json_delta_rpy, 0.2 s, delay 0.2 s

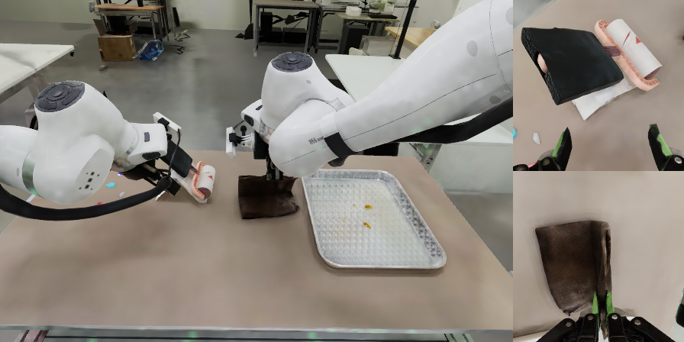R 518 -42 97, 31 3 -95, 95 8 31, 9. L 472 234 92, 47 -17 -87, -52 -85 -12, 87. Camera -71 24 560, 79 -4 -61, -1 -100 4

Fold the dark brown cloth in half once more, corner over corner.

{"right": {"position": {"x": -16.8, "y": -2.5, "z": -14.0}, "rotation": {"roll": 0.7, "pitch": -3.1, "yaw": -0.4}, "grip": 0.00}}
